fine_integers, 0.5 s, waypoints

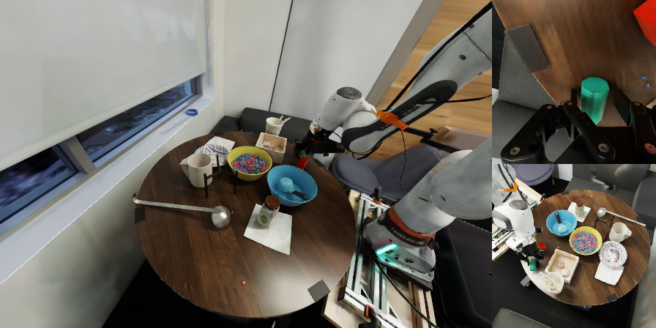R 417 -139 17, 22 -24 -95, 72 70 -1, 52. Camera 312 572 468, 38 -66 -65, -81 -57 12
41739,-13855,1713,10983,26142,-1991,5154

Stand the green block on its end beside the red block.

41294,-13631,1962,10850,26006,-1914,5160
